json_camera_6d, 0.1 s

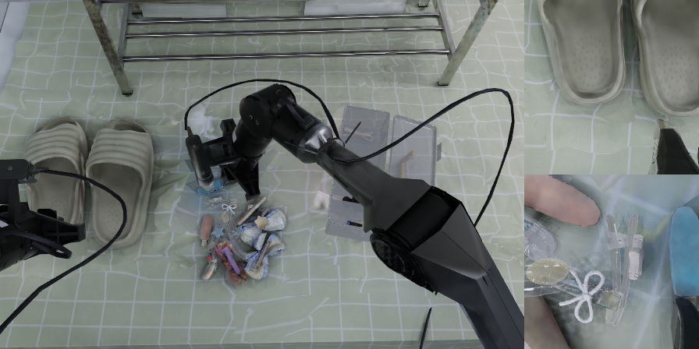R -59 2 829, -30 40 86, -34 -89 30, 8. L -288 66 631, -1 -6 100, 100 -2 0, 20. Camera 761, 0 -45 -89
{"right": {"position": [-0.059, 0.002, 0.829], "rotation": [-0.891, 0.200, -0.407, -0.337, -0.892, 0.300], "gripper": 0.008}, "left": {"position": [-0.288, 0.066, 0.631], "rotation": [-0.024, -0.998, -0.062, 1.000, -0.024, 0.004], "gripper": 0.020}}

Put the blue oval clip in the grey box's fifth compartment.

{"right": {"position": [-0.057, 0.007, 0.833], "rotation": [-0.893, 0.206, -0.400, -0.346, -0.882, 0.319], "gripper": 0.000}, "left": {"position": [-0.288, 0.066, 0.631], "rotation": [-0.023, -0.998, -0.062, 1.000, -0.023, 0.004], "gripper": 0.019}}
